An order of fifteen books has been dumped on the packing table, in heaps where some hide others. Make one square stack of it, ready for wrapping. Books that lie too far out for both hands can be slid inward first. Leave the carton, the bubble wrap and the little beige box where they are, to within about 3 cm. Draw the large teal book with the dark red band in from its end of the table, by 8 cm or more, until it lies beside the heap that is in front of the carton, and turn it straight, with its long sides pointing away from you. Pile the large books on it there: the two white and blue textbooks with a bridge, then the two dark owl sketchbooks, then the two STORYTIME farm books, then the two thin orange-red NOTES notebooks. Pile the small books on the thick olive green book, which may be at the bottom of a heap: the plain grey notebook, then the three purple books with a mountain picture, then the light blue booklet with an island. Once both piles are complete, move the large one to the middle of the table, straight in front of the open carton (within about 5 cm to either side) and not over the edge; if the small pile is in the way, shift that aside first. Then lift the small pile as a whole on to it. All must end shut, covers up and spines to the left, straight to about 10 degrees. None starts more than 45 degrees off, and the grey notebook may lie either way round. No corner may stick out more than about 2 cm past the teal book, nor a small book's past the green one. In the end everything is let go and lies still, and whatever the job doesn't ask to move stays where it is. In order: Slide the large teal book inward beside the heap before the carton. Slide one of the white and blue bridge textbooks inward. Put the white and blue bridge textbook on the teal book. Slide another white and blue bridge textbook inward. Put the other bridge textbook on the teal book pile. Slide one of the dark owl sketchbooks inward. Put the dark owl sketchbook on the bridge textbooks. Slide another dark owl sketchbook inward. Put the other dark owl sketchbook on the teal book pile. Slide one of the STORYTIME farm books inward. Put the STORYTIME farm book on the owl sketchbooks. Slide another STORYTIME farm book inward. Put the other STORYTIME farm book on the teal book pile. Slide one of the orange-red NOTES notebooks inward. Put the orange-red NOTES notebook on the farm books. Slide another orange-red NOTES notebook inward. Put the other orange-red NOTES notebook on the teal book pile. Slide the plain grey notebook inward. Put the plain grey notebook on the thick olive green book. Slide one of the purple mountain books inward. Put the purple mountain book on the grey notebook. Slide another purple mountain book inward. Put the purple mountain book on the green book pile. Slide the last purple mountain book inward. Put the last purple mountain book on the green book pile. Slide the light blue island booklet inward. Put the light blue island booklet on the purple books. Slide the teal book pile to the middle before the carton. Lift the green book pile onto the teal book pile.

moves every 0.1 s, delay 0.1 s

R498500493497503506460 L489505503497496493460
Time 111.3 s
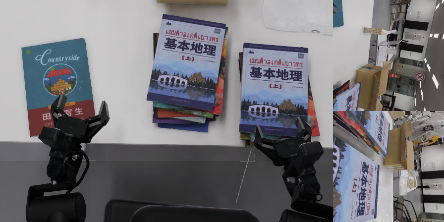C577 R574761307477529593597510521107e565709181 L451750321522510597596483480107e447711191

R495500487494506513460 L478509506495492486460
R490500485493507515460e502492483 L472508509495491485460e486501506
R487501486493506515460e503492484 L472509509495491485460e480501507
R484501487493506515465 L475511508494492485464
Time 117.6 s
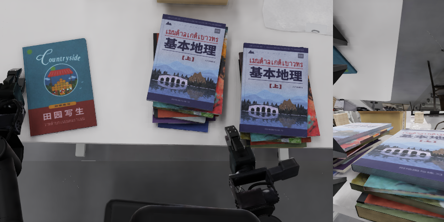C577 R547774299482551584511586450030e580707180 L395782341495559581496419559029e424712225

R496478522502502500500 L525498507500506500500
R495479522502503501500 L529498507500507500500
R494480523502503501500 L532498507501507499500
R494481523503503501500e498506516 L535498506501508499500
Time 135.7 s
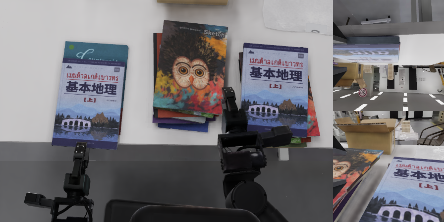C577 R542759321492550586505587451036e586712203 L445778289506517598501401517036e414702194

L499501514
L499500515
L499501512
L499501509
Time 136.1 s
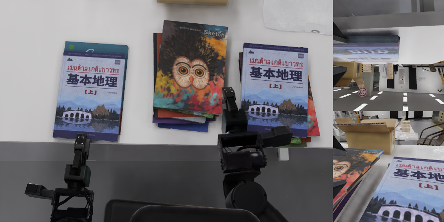C577 R542759321492550586505587451036e586712203 L445777295506516598501401516036e415703196

L500502508
L500502507
L500501507
L500502507
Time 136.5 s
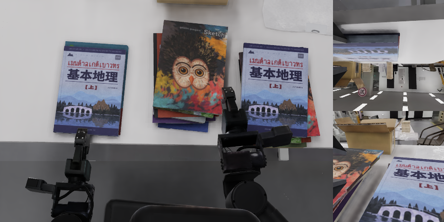C577 R542759321492550586505587451036e586712203 L445777298506516598501401516036e415704198

L500502505
L500502501
L500502499
L500502499
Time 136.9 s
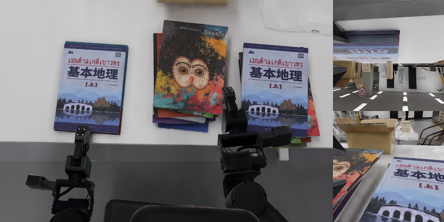C577 R542759321492550586505587451036e586712203 L445777300506516598501401516037e415704199

L500502499
L500502499
L500502499
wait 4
R512501498 L500499488
R525502495 L499497476
R529501494 L513495483498502501500
R523500495500499500500 L528493496497505501500
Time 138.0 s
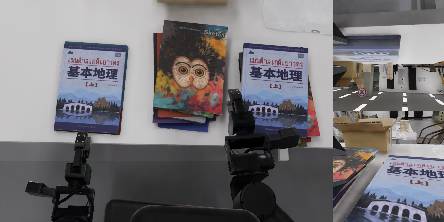C577 R547760320492550586505587450036e589711202 L445777296506517598500401517037e415703197

R519500496 L536490504498506500500
R515500498 L524493503499504500500
R514500497 L525493504499504500500
R516500496501499500500 L531493505497505501500
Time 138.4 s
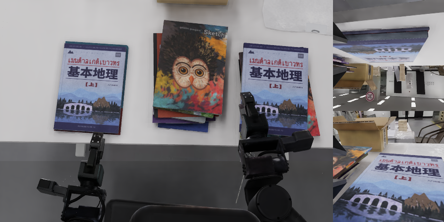C577 R555760318491550586505587450036e596708199 L457775295513521597504402521037e416703196

R520500496 L536490506497505500500e510505500
R514500497 L524492504499504500500e509504498
R514500497 L524494503499503500500
R516500496500499500500 L528494504498504501500
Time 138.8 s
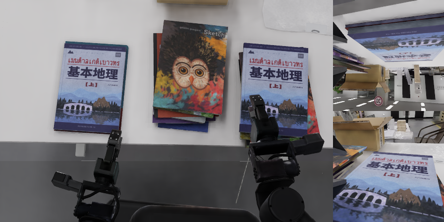C577 R561761316490550586506587451036e600705197 L470772296519525595507403524037e418705197

R521500496 L537491506498506500500
R514499498 L524493505499504501500
R514500497500499499500e505495493 L524492505499503500500
R516500496 L531493505497505501500
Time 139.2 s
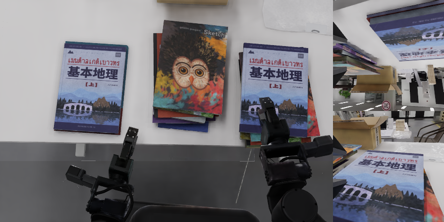C577 R567761314489550586506587450036e604702195 L481771297525529592510404527037e421707198

R522501496 L537490507498506500500
R514500497 L524492506499504500500
R514500497501499500500 L525493505499504500500
R517501496 L531493506498505501500e514507505
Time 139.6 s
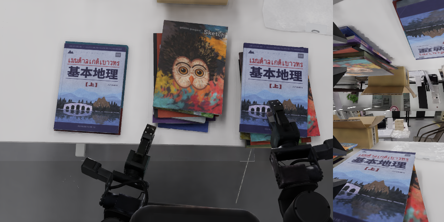C577 R573761313489550586507587451036e607699193 L493768298531533589513406530037e425709201

R522502496 L537492507498505500500e517508506
R514501497 L523495505498503500500
R514501497500499499500 L524495505498504501500
R517501496 L530493507498505501500
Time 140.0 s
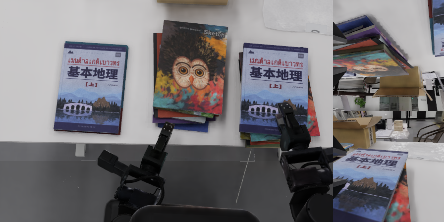C577 R579762311488549586507587451036e611696192 L505767299536537586517407533037e430712204

R522502496 L537491508498506500500
R515501497 L524494506499504500500
R515501497499499500500 L524495506499504500500
R517501496 L530497507498505501500
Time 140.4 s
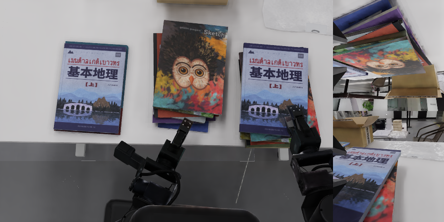C577 R586762309487550586507587451036e614693191 L517765301541540582520408535037e435714208

R522501496 L537493509498505501500
R515501497 L525494507499503501500
R515501497500499499500 L525495507499504500500
R517501496 L530498508497505501500
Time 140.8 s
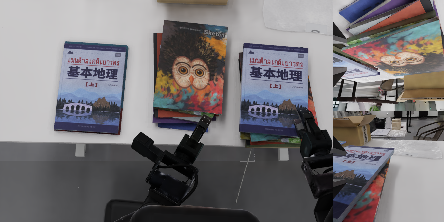C577 R592763308486550586508587451036e617689190 L529763303546544578524410537037e441716213

R520502496e504494496 L533495510498505500500
R514501497e502497496 L524495508499504500500e510502520
R513500498 L519500508499503501500e507501521
R511500498 L518501509499504501500
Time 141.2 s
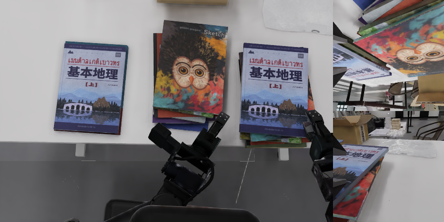C577 R598763306486550585508587451036e619687189 L540763305550547573527412539037e447717220

R511501498501499500500 L516500509499503500500
R509501498 L512500508500502500500
R508501498 L510501505
R506499499 L508500504499501501500e502499514
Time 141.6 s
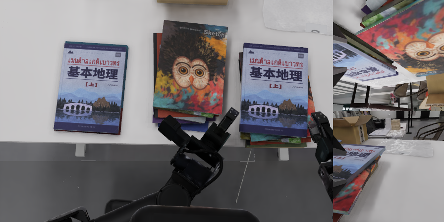C577 R601764305485549586508587451036e620685189 L546764308553548570529412539037e450717225

R505500499 L508500503e500499516
R505500500 L507498505501502501500
R505500500 L506500504
R505499500 L506500504500501500500
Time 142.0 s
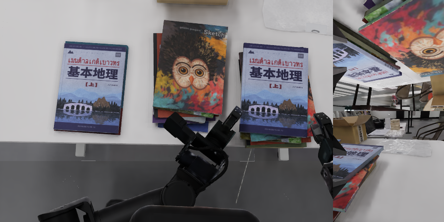C577 R603764305485549586508587451036e621685189 L550764309553550569530413539037e452717230

R504499500 L505500502
R502500500 L502500502
Le497499507
Le497499506
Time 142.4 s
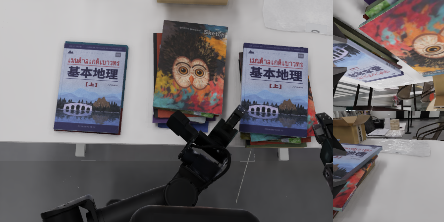C577 R604764304485549586508587451036e621684189 L551764309554550568530413540037e453717231

L499498501
L499499501
hold
hold
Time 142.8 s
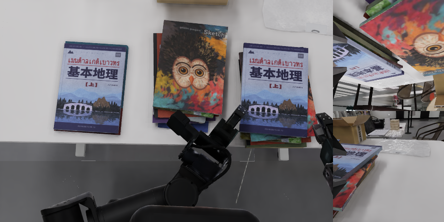C577 R604764305485549586508587452036e621684189 L551764309554550568531413539037e453716232

hold
hold
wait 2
R499510499 L500511501
R499521499499499499500 L500522502
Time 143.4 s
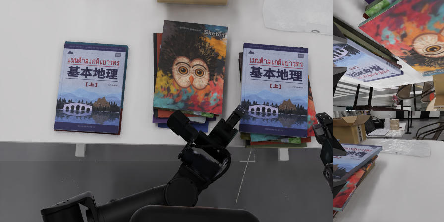C577 R604764304485549586509587452036e621685190 L551765309554549568530413539037e453716232

R494516499 L504516501
R491503502 L508503502
R490499501 L511497502e506498509
R489499501 L510498500e506498510
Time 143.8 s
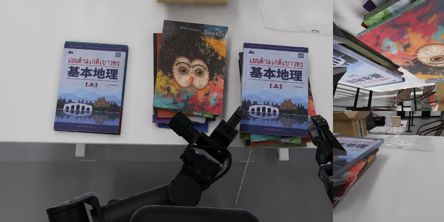C577 R603769304485550585510586451036e619687191 L553770310553550568531413540037e456716233

R491499497 L510497495
R491499493 L509497490
R493499482501497502500 L510497476500500499500
R496499474500495502500 L512497464499499498500
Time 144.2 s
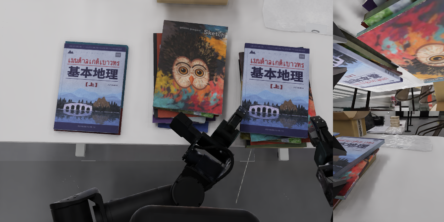C577 R602769302486550586510587451037e619687189 L553770309551550570531413539037e457716233

R498501470499495501500 L514499457498499498500
R496500470500496501500e504486484 L513498458499498499500
R495500473500496501500e502489486 L512498464
R495500477499497501500 L512498469499500498500e504500490
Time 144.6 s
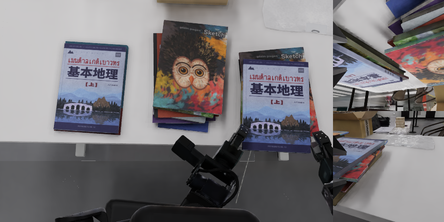C577 R603769292482549585512587452037e621681185 L554770296548550572529413540037e458717225

R493500487499497501500 L510498481e503500497
R493500494 L510497490
R500499498 L500497495
R508499498 L492496495
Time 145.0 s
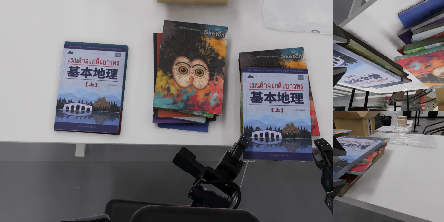C577 R604769288480550584513587452037e622679183 L554770291548550572528413541037e458717223

R508501497506498503500 L480496491504500497500
R505505496512497504500 L469498488507497496500
R501507495509497504500 L474503488504497498500
R502506497509497504500 L475502489505498497500
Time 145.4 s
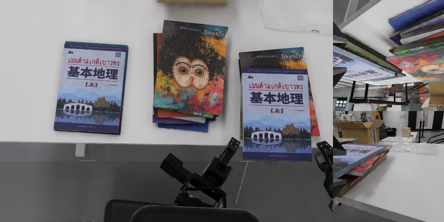C577 R605769286474539588511592462037e622681184 L546768288549543576524410536037e450717220

R502505497513496504500 L470498490508497495500
R501507497509498503500 L473503490505497498500
R501507498509498504500 L474502489505497498500
R501505498513496505500 L469498489508497496500
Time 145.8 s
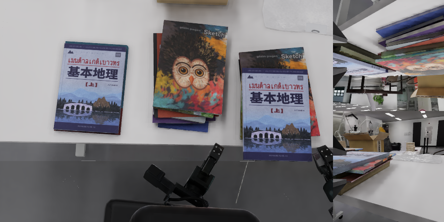C577 R606771285468523592507597478037e618687187 L536767285549532581517405527037e442716214

R501507498509498504500 L473503490505497497500
R501506500509498504500 L474502490505497497500
R500505497512496505500 L470499489507497496500
R501506499509497503500 L474503490504498498500
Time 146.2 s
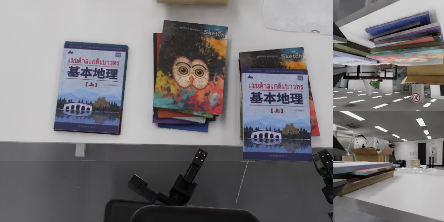C577 R606772282462505592502600495037e614694193 L524766281547520586510402517037e436715209

R485504504503500501500 L476501491505498497500
R472501505 L474498491507497496500
R468500500 L473503490505497498500
R483500498 L485503494
